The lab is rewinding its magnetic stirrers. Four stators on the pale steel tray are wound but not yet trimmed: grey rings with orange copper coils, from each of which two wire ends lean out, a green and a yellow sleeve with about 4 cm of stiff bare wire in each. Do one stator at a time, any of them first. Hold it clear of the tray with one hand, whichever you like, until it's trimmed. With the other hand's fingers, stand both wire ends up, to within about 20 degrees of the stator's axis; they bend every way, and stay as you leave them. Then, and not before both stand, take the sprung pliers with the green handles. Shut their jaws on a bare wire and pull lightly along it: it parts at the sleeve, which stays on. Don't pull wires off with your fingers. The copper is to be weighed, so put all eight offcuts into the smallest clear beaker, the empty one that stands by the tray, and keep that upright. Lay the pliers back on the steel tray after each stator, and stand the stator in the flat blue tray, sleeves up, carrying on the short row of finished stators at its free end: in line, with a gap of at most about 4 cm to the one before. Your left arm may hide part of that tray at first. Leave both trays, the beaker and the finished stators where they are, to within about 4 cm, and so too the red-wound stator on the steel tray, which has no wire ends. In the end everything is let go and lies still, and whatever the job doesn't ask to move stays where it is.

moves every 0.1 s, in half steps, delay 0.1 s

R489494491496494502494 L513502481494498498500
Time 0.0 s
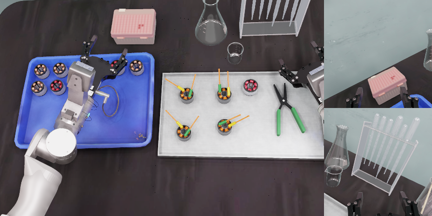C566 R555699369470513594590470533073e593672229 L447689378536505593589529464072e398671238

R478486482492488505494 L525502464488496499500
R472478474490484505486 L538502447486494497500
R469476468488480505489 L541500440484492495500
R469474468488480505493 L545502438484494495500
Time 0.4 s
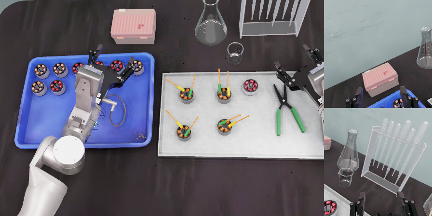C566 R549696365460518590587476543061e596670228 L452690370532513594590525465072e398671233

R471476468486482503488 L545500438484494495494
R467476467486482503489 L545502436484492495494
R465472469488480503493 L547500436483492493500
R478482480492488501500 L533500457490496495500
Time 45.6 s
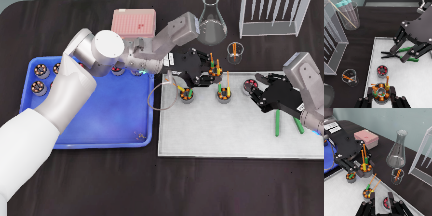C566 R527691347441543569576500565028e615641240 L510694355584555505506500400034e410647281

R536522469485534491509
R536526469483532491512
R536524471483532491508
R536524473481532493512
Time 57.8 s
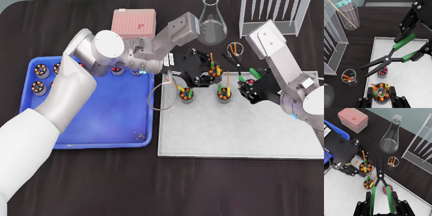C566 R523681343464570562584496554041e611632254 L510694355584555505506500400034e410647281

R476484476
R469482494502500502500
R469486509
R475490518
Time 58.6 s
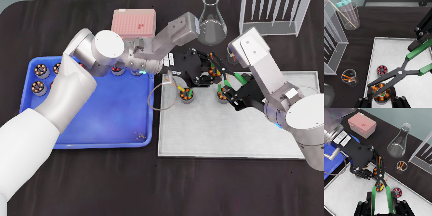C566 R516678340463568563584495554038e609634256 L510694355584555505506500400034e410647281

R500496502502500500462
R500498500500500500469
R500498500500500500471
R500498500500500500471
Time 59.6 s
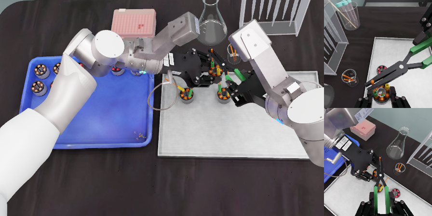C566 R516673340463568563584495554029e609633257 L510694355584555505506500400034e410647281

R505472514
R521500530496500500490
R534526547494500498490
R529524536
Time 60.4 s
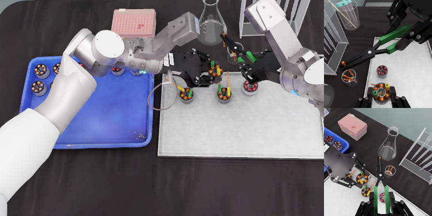C566 R524676353463571560584497555029e609631259 L510694355584555505506500400034e410647281

R518524527496502498490
R518532529494500498490
R523534530494502498490
R518526525
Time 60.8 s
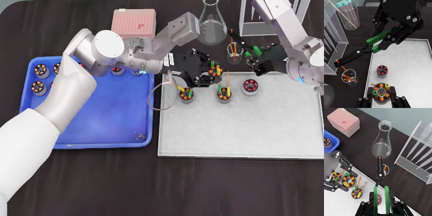C566 R529682359464574557584499554029e607631261 L510694355584555505506500400034e410647281

R512522519498500498490
R507522511496500498490
R502518506
R500518502496500498490
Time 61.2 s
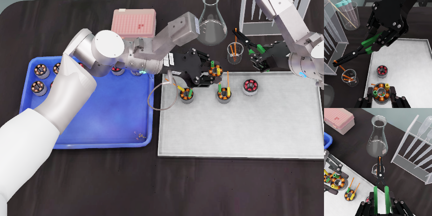C566 R531686362465575556584499554029e606631262 L510694355584555505506500400034e410647281

R500518502
R500518500
R502518502496500500490
R500518500
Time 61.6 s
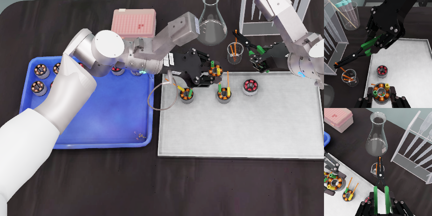C566 R531688363465576555584500554029e605632263 L510694355584555505506500400034e410647281

R500512500
R500508498
R500506498
R500506498
R500506498
R500506498
hold
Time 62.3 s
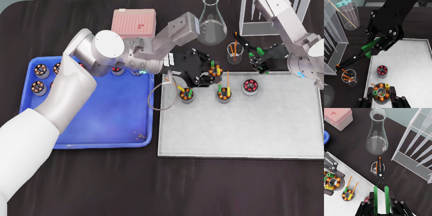C566 R531690363465577554584500554029e604632264 L510694355584555505506500400034e410647281

hold
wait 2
R500520500
R500538498504500502490
R502552494
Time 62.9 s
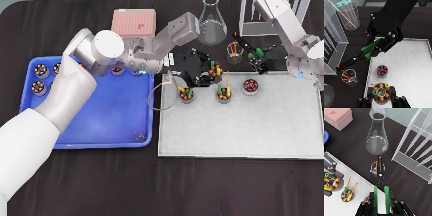C566 R531692363465576555584500554029e604633263 L510694355584555505506500400034e410647281

R503556492502500502490
R504532496502500502514
R504514496498500500508
R504500502500500500506
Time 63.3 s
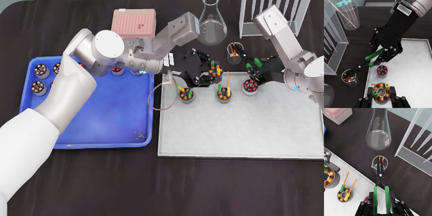C566 R531701362464575556584500554036e604636262 L510694355584555505506500400034e410647281

R502498502
R500496502
hold
R502488500500502500506 L486500503500492500490
R504480498 L474500504500484500490
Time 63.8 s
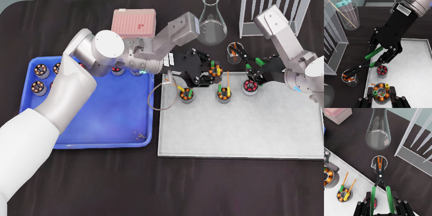C566 R531700362464575555584500554041e604636262 L509694355583555506507500400034e409647280

R504474498502502502500 L456502504500474500490
R504476498 L446502502500466498490
R507484489502506500500 L438502501500464498490
R509490485502510502500 L438504499498462500490
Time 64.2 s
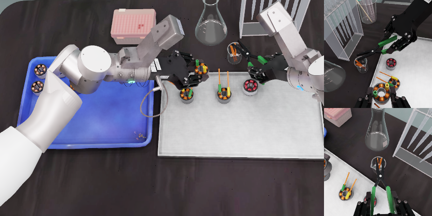C566 R532696361465574557585500552041e606635261 L500694357580555524528500404034e400650273

R510498477502510502500 L438502501500462500490
R512504475502510502500 L440502499500464500490
R514506471502512502500 L438504501500462500490
R516508469502514502500 L440504501500462498490
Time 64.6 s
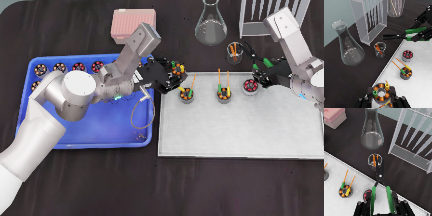C566 R535695357469573561589499546041e608636257 L487695359570555546554501416034e391653262

R515510465502516504500 L440504501498462498490
R517512465504516504500 L438504501498462500490
R519514462504516502500 L440502501500462500490
R519516460502516502500 L440504501500462498490
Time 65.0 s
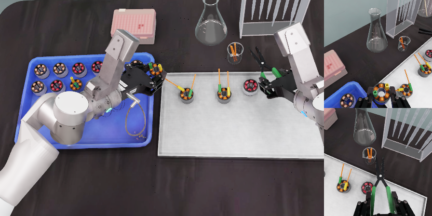C566 R539696352476570567594499535041e611637251 L473695360554555564576500435034e388656253

R517514463502516502500 L440504501500462498490
R517514465502516502500 L440504503500462500490
R515514465502516502500 L442504503500462498490
R515516465504516502500e506516473 L442502503500462498490
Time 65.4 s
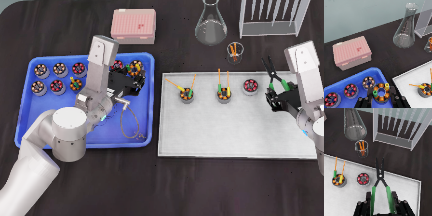C566 R543698345483567572597499523041e613639246 L460696362534555577591501459034e389661246

R513522467502512502500e504518476 L440502503500462498490
R512528469502512502500 L442502503500462498490
R514528473502512500500 L440504503500462498490
R512530471502512500500 L442502505500462498490
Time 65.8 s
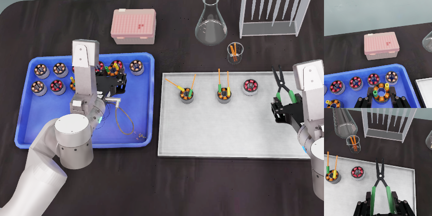C566 R546702340490565576599500513041e614642242 L446696363511554583599501486034e394667242

R508550477500508500500 L442504505500462498490
R503570482500504500500 L444508505500462498490
R501562488 L456534504498472498490
R499544492 L466556503500480498490
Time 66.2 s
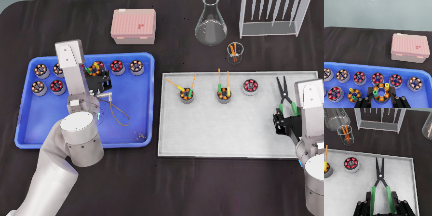C566 R548711337495563577600499507041e613645241 L435698364489554583599500513034e401672241

R498520498498500502517 L480572500498488500490e523514488
R498508498498500502517 L496580496e519512488
R498504498500500500509 L502552496
L500534496
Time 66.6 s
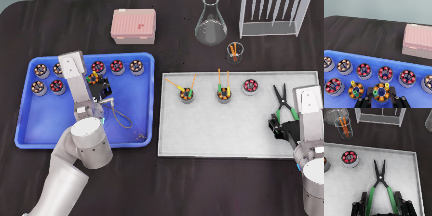C566 R548715336494564577600500507057e612646241 L431710364483555582598500520034e405674240

L502526500
L502522498500500500514
L502510498500500500507
L502502500500500500505
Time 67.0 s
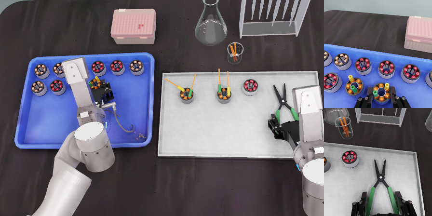C566 R547715336494564577600500507057e612647241 L431715364483555582598500520038e405675239

hold
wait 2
R500476498 L500488500
R500452496 L500474500
R500424500502496502500 L500452500
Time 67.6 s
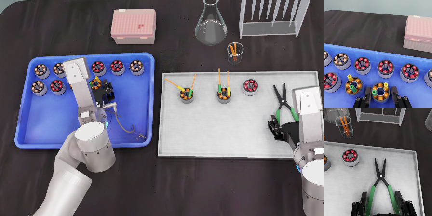C566 R547713335495565576600500507057e613646240 L432714364483555582598500520041e405675239

R500410504504492502500 L498440502
R501430510510486501495 L508430495
R499454514514480501495 L515426489502502500500
R505476510508484501500 L519440488
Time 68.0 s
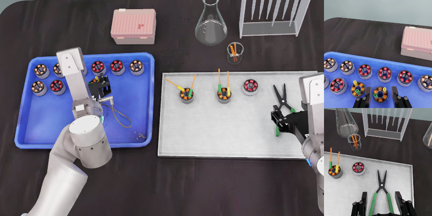C566 R546699336487561578599501516054e616639238 L432703363483555582598501520041e405674240

R503476512510478501493 L537462487502512500500
R499470518516470503493 L561480483502522500500
R509484513510482501495 L545492488500516500500
R511488511508486501493 L543500488500516500504
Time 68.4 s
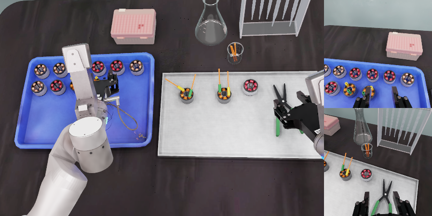C566 R545695338472554579595501532047e619634233 L441696360491554583599500511041e404674239

R499480512510478505494 L559502485500522500500
R507482513510480503500 L563502483500524500500
R507482515510478503492 L563502483500524500500
R503480516510476505493 L567502485500526500500
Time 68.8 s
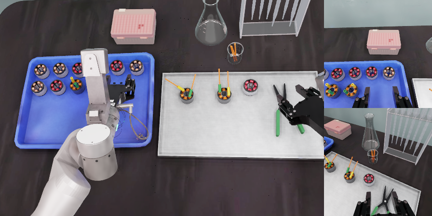C566 R544692340458548577588501547040e621631231 L452696357504555584600500496044e402673239

R509480515510480503495 L563502485500524500500
R507480515510480505493 L561500485500524502506
R503478518511476507494 L567500485500526502506
R505480518510478505500 L563500487500524500500
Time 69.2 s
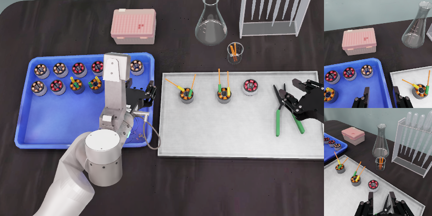C566 R544688342443540572579501562031e621630231 L466697354519555581597500478047e401672241

R503478518510480505493 L561500485500524500500
R499476516509478507493 L565502485502526502500
R499478516509480507500 L561502487502524502500
R501482516508484505500 L561504485500522500505
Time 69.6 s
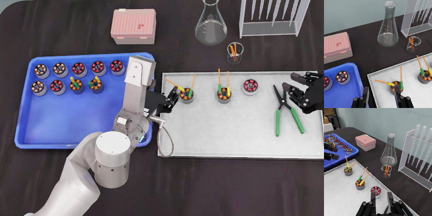C566 R544685344430533564568501574024e620631233 L480698351533555577592500460049e400670244

R501486512506486505500 L565502485500524500505
R501486512504490504500 L561502487500524500500
R501490510 L553500490500522500500
R500490506 L547502490500518502500
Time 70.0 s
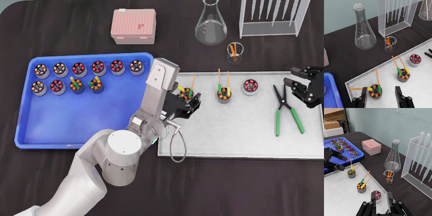C566 R544683346424529558561500579023e619633236 L492698347546555570584499445054e401669249

R500494502 L541502491500514502500
R500494502 L534500493500512500500
R500494502 L524500496500510500500
R500494502 L520500498500508500500
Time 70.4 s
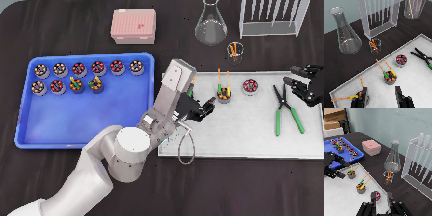C566 R544683346424528558561500580023e619633236 L500699345553555565578500437054e402668252

R500496500 L518498497502506500500
R500498500 L516498497502506500500
L516500497
L514500499500506500500
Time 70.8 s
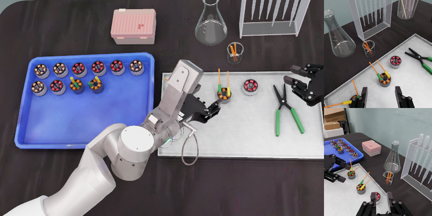C566 R544682346424528558561500580023e619633236 L504699345556555563575500434054e402668254

L516500497500506500500
L508498501
hold
hold
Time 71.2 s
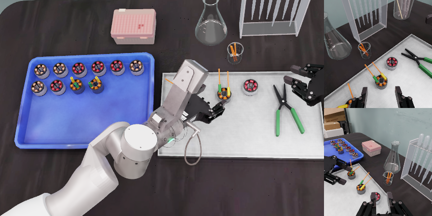C566 R544682346424528558561500580023e619633236 L506699344557555561573500432054e403667255

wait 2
L507522507
L515544515
L522560520
L526562524
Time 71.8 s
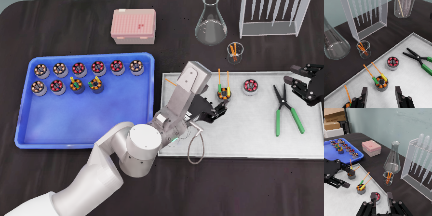C566 R544682346424528558561500580023e619633236 L508704346557554561573500431054e406668256

L522552522
L522540520498500500495
L522530524500500500495
L513516517500500500460
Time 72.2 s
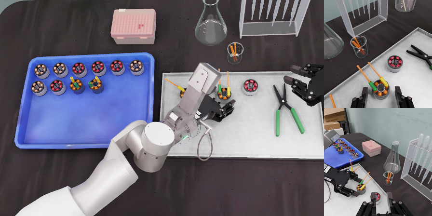C566 R544682346424528558561500580023e619633236 L513714351557555561573500431051e412669258

L504506506500500500460
L500498502500500500463
L500498500500500500468
L500498500500500500467
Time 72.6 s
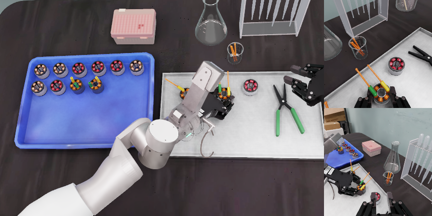C566 R544682346424528558561500580023e619633236 L514716352557555561573500431034e414670260

L500498500500500500467
R486500505496498506500 L500474500
R473500510493496511500 L500450500
R453504518487494517506 L496428506502506498490
R442504523484492521506 L495422508502512498490
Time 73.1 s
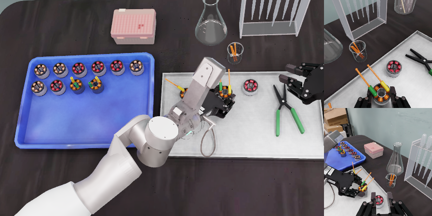C566 R540682348421526556559507581024e618635239 L514710351558556559572499430034e413669261

R457504517489494515500 L491444511504508500490
R455502520489494515508 L489462513504516500490
R450504522483492517507 L489476509500526500490
R451504518487492513505 L479478518502518502490
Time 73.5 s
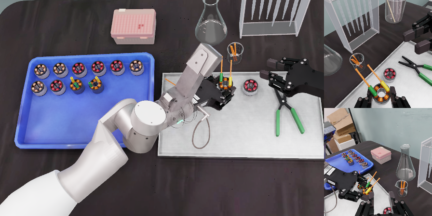C566 R531683351415521549553522582032e613640246 L514700352566554552563499422034e408664264

R463502517491494511507 L483482515502516502490
R467502515489494511506 L489488509500518502490
R469502513491496511500 L485488515502516502490
R475502510493496509500 L487490513502512500490
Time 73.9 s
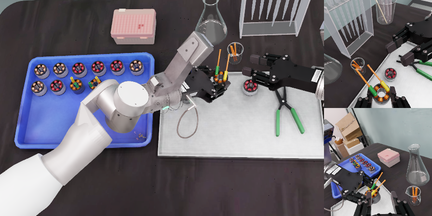C566 R523683354412517544547533582040e608644252 L512697354572555543551499414034e404658269

R481504508492496505500 L489492509500510502490
R483502507494498504500 L491494507500508502490
R483502507496498504500 L493492509502508500490
R484504505494498504500 L493496507500508500490
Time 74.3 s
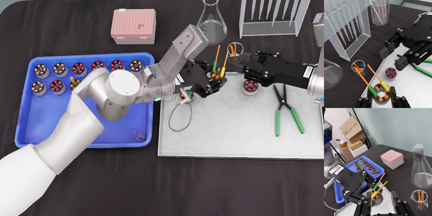C566 R519683356410515541544538581040e605645255 L511695355575555537545500410034e403654271

R484502505494498504500 L491496507500508502490
R486502505496498502500 L493494507502506500490
R492502503 L495496506
L496500502
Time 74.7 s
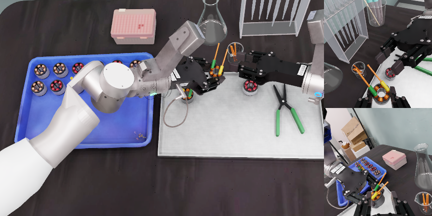C566 R517683357409514540542542581040e603646257 L510694355577554533540500408034e402652272

hold
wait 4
R486506505
R471508510500498502500
R457510516
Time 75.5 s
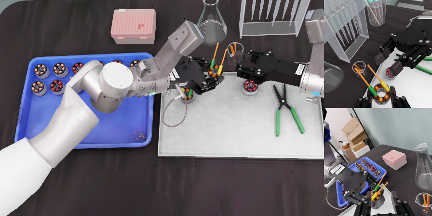C566 R515684357409514539541542581040e601647258 L509694355577554533540500408034e402652272

R451508520
R453506518
R459504515
R474496506500506498500
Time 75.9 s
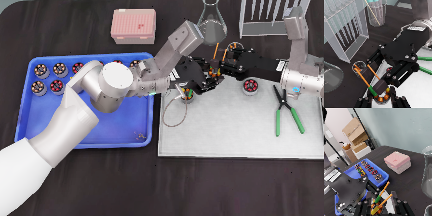C566 R506685361409513539540542581040e596649262 L509694355577554533540500408034e402652272

R486484497500512498500
R493476489500514500500
R495478486500516500500
R495482484500516500500
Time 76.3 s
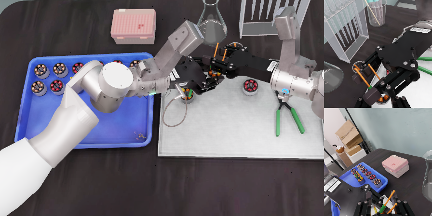C566 R503682361413514547548542577040e598649261 L509694355577554533540500408034e402652272

R493486483500514502500
R493490483500514502500
R493492485498516500500
R493492485498516500500
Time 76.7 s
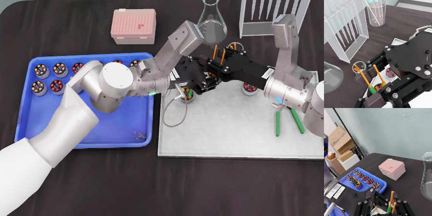C566 R502679359419514557557542571040e601650256 L509694355577554533540500408034e402652272

R493494485500514500500
R493496487500514500500
R493496487500514500500
R510496477500508502500e512508475
